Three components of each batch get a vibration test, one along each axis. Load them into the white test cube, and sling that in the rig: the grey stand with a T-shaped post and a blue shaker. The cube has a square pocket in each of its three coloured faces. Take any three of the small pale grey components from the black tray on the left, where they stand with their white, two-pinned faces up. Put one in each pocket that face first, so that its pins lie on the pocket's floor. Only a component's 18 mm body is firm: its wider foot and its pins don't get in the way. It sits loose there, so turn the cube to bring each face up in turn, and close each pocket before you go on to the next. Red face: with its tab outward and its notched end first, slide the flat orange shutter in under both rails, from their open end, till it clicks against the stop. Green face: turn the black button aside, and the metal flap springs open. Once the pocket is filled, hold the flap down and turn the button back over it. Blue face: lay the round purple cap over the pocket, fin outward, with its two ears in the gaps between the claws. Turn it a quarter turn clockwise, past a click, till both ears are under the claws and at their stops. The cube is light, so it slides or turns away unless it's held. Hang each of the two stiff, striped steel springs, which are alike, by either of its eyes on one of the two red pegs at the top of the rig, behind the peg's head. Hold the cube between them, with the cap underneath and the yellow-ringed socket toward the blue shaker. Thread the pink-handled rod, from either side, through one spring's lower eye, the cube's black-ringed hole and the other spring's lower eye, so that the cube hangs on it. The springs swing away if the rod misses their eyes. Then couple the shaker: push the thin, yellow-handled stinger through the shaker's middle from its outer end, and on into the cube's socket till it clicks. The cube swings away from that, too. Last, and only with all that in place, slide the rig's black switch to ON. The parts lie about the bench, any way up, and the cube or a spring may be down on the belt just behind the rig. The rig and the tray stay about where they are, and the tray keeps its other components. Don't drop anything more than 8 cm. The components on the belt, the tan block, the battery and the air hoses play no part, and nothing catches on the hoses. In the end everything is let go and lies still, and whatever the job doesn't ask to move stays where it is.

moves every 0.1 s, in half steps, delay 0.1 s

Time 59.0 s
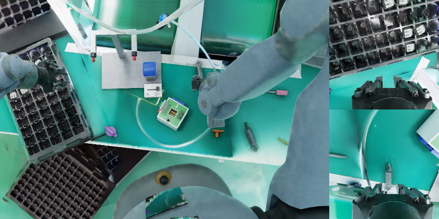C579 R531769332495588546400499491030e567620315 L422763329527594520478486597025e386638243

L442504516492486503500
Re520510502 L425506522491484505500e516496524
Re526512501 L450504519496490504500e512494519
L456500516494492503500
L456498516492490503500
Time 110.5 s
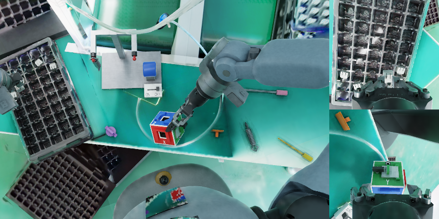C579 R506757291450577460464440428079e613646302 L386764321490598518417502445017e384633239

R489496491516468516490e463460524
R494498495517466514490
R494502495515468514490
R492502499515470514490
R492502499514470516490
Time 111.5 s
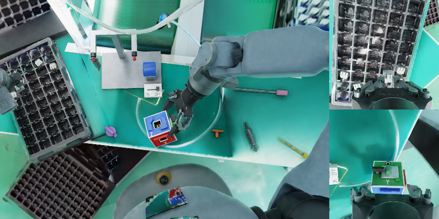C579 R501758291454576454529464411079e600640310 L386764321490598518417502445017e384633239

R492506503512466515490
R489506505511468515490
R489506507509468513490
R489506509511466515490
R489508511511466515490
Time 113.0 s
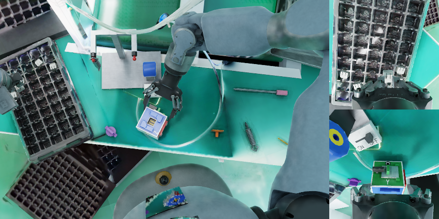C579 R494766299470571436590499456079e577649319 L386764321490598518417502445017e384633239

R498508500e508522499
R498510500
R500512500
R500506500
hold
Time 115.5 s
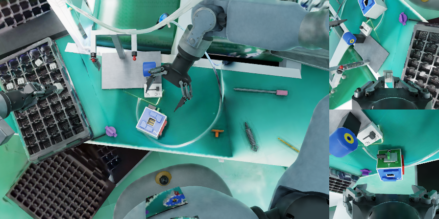C579 R497749306455565438581500441096e594647313 L426737313547578542438563453017e374635205

R496446496489524509487 L557466490509502475490
R500454498491520507491 L549474489506502479490
R500456496491518509485 L550476487506502477490
R498448496487524511487 L560470486509502473490
R502460498489520507491 L548480487506500479490e499502492
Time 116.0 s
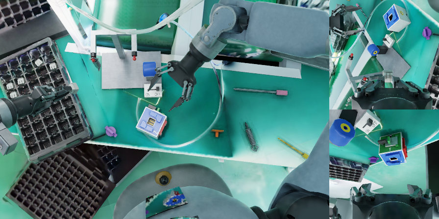C579 R496737305438554443567499426073e606646307 L440729310563562547453579459017e373638199

R500460496489518507485 L550478487504502478490e500500496
R496452496487522511487 L558470486507502475490
R500462496489518509491 L548478487506502479490
R501464494487518509485 L548482485504504478490
R498456498485522511487 L558474486507504473490
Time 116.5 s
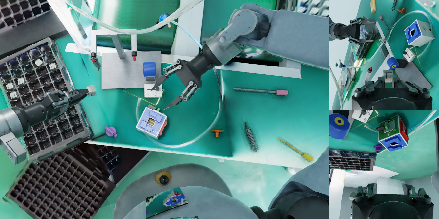C579 R496729304426545449555496416057e616646300 L451723307574546548468588464017e373640198

R500466496489516509491 L548484487506502479490
R501468494487516511489 L550484487504502478490
R498462496483520512491 L560474486507504473490e501504530
R503472494487516509494 L548484485504504480490e501502528
R501472492487516509493 L546490485504504480490
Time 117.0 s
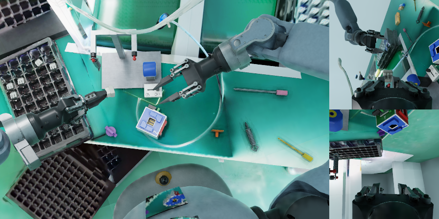C579 R495720304415532459540489409039e624647292 L465716304584525548489595470017e373643202

R501470494483518512494 L556482486507504475490
R503478494485514511500 L548490485502504480490
R503484494487512509500 L537492490502504482490
R500484496489510509500 L535492492504504484490
R501488494489508507500 L529498493503504488490
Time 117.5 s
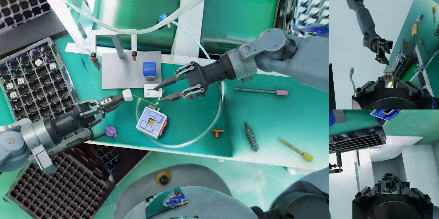C579 R495714304407519467529481406033e628649286 L477712301589507546506596474017e373646210

R500490496491508505500 L522496496503502488490
R502492496494506503500 L516498498503500492490
R502492496496504504500 L512500497501502494490e504500524
R500494498 L510498497e505496525
R500494498496504504500 L508502499502500496490
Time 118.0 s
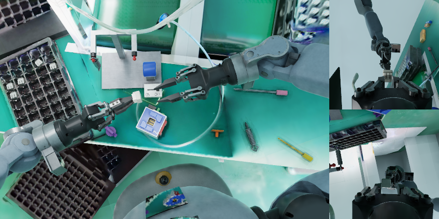C579 R495712303405514472525476406033e630649284 L482711300590498544514596476017e374649216

R502492498496504504500 L508498501503500494490
R502496498496504504500 L510502497
R500494498496504504500 L510498499500500496490
R502496496 L508498499
R502496498 L504500498
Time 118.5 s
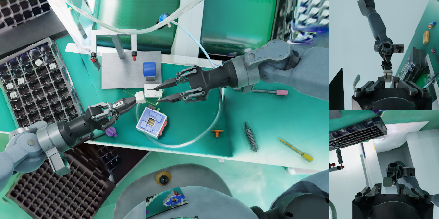C579 R495711303404511474522474406033e630650284 L484711300590495544517596477017e375650219

hold
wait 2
R486498497
R473500493498500502500
R471500491
R477502494
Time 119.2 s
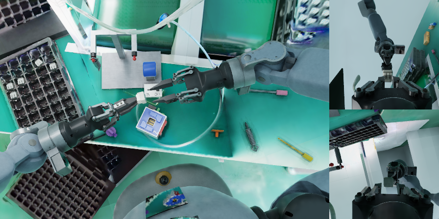C579 R492711302404510475522473406033e629650285 L485711299590494544517596477017e375650219

R480500496
R486498497
R486498497
R484498496
R484496494
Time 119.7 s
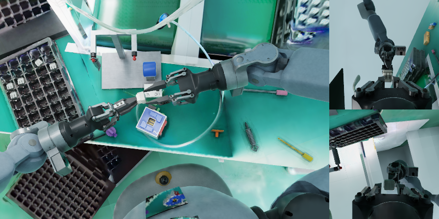C579 R488712302404510475522473406033e627650289 L485711299590494544517596477017e375650219

R486498495
R490498497500498502475
R496496498500498502475
R500498502500500502484
R500498502500500502491
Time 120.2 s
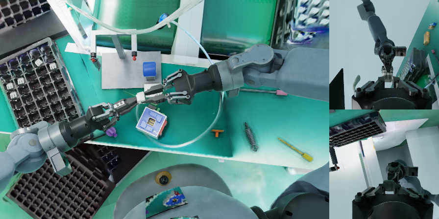C579 R486712301404509474523473407017e625651290 L485711299590494544517596477017e375650219

R500498502500500500491
R498498502500500500491
hold
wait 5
L500500500500500500514
L500500500500500500513
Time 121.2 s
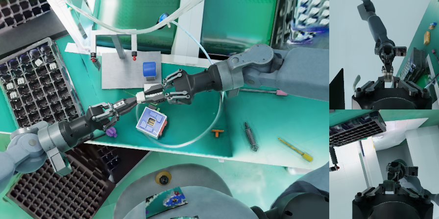C579 R486712301404509474523473407017e625651290 L485711299590494544518596477018e375650219

L500500500500500500510
hold
hold
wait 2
L473502487
L446506474500500502500
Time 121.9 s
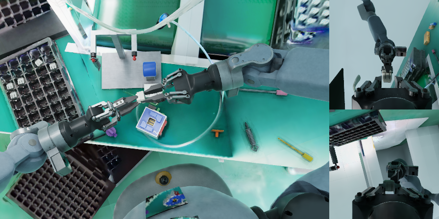C579 R486712301404508474523473407017e625651290 L484711299590494544518596477028e374650218

L455506483
R502508496500500484490 L473508491493500511500
R503516494499502468490 L475514489488502521500
R503510492501502466490 L479514492485500527500e500452464
R503512488501502468490 L487518493483500530500e503448474
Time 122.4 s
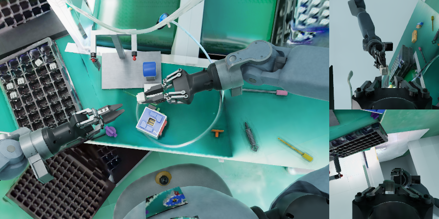C579 R486715301406524475517469406017e627648288 L474715295590508544506595470028e373645207

R501516490500502466490 L491520493483502532500
R501520490500502466490 L491524493483500532500
R499520490501504466490 L491526493483500532500
R501522488501504466490 L493528491483500530500
R499522488501504468490 L491532491483500532500
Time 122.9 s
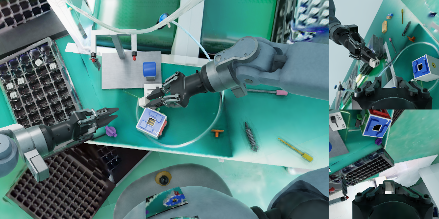C579 R488722299420556479501466406017e625642290 L469725293580546539476584451028e375633205

R499526490501504466490 L491536491481500532500
R501528488501504466490e455462542 L491536491483502532496
R501530490501504466490e445456545 L491540491483502532500
R505536490502506464490 L491542491481500532495
R503536490503506466490 L489544491482500534500
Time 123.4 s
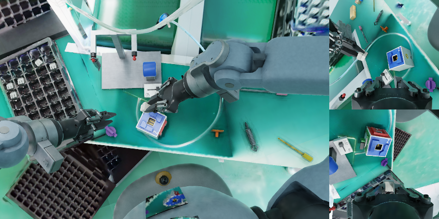C579 R489730298439577484485468406017e615635298 L466735292563572530455565438025e379622214

R501536490503506466490 L489544493482500534500
R503540490503506466490e393432547 L491546491483498532500
R503540494505506466490e375420543 L491550491483498532500
R508544501508508463490 L489554491480500534500e560478597
R504546498508508465490 L486556495482500534500
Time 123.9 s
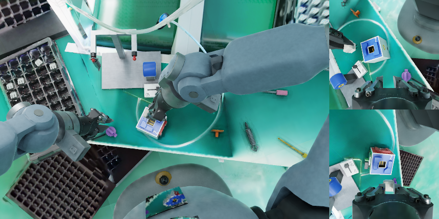C579 R490740295466593490469479407017e590622310 L462748289536592517440536428023e390614235

R502544496507506471490 L488552497485498531500
R500530498504504482490e405464504 L494534495490498519500
R500524498501504486490e414462495 L494526499493500513500
R504522504504504484490 L492528497492500515500
R502522502503504486490 L496526500495500514500
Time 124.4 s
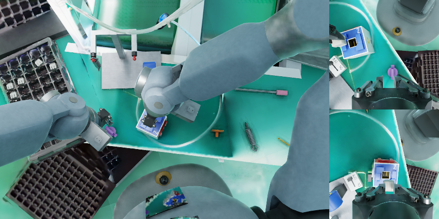C579 R491750294488599496461491409017e564614313 L459759288513599505435512425023e403614254

R502520500503504488490 L498522500495500510500
R502516500503504490490 L498518500495498508500
R500512500501502492490 L498514500497498508500
R500510500 L500508500
R502510500500502496490 L500508498498500504500
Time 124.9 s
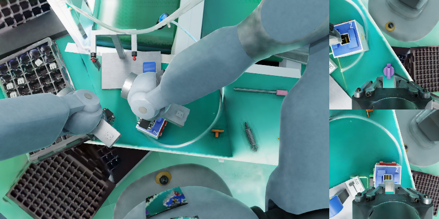C579 R491753294495600498458496409017e554614313 L458764288506600502435505424023e408616260

R502510498501502494490 L498510500495500506500
R500510498501502494490 L500512500495500506500
R500508500 L500508502498500504500e497518508
R502506500 L500504500e490516501
Re502510504
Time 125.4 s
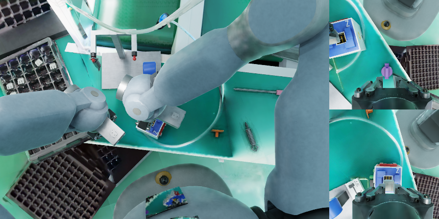C579 R491755294499600498457498410017e550615314 L457766288502600499435501424023e410618263

hold
hold
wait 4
R500516500 L500528500502502502500
R500534500502500500490 L502554502502504502500
R504534498 L503554494
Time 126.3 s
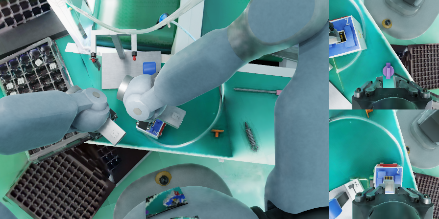C579 R491758294498600499456498410017e551618315 L458771288501600500434501425023e409622264

R504524498e503530512 L498538500e493540509
R502518500e509530511 L498528500e488536503
R500516498 L500524500
R498508498500500500514 L502512500500502500477
R498502500500500500505 L500504500500502500477
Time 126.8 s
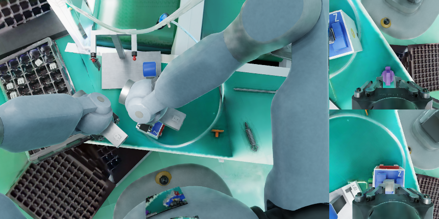C579 R492763294499600499457499410018e550624317 L458778288501600500434501425018e409629267

L500502500500500500487
L500500500500500500495
L500500498500500500495
L500502498500500500495
L500502500
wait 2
R500488500 L500490498
R500476500 L500478498
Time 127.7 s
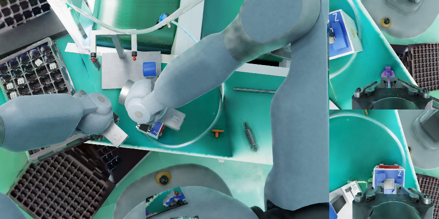C579 R491762294499600499457499410022e551623317 L458778288501600500434501425006e409629267

R500456502 L500456498
R502444502e527468491 L502440500e481464472
R498456502e523476492 L504452500e481476474
R498474500 L504472498
R502488500 L502486496
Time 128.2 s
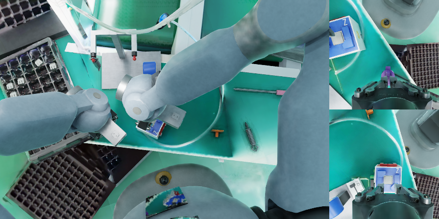C579 R491753294499600499457499410022e554618315 L458768288501600500434501425006e406624263

R502496502 L502492500
hold
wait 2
R504496500502500516500
R506494499503500530500
R516498486499500528507 L522480502500494500495
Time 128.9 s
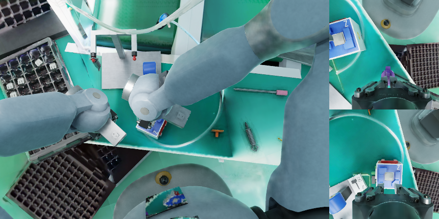C579 R491751295487599502457496410022e562618315 L458767288501600500434501425006e406622262

R514500483498500522507 L544460506500490500495
R511500487500500520505e557506492 L555450514502490498495
R509500493499500512500e531500493 L531468507502494500495
R511500491501498512517 L535476508502492500495
R508500497504498521517 L554474508500486500495e516506516
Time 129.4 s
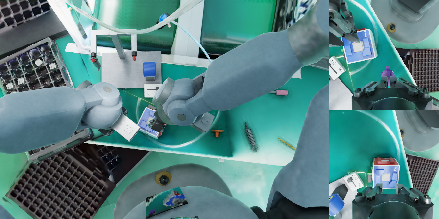C579 R492750294470595503460490409034e580621313 L468758290501600501442501419006e409620263

R518504486500500524511 L567470513500488498495
R513504489499500514500 L541484508500492498495
R517512488501500512532 L541496510502490500495
R515514489506498521532 L559500512500484500495
R528522481504498521522 L575500514500484498495
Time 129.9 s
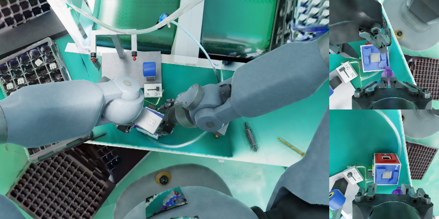C579 R495752293452588505464486408071e593627310 L482753292501600501451501413006e415621268

R518514486501500510506 L543500512502490500495
R522528486507504509528 L523504506e525498513
R519536490517504514527 L517508506500496500495e523496510
R531544477511506511518 L513508507
R520528484507504509505 L507506509500496500495
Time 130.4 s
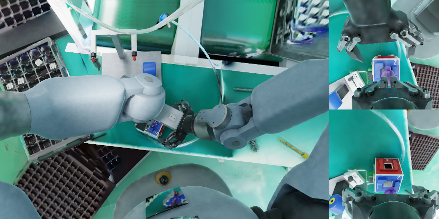C579 R500759291442580516464491407102e601637309 L490754294501600502456502410006e421623273

R517526488507506507500 L504504502
R511522495509506507500
R511524489506504505500 Le510490501
R508518497508504505500 Le512488501
R508516497506504503500 L498502504
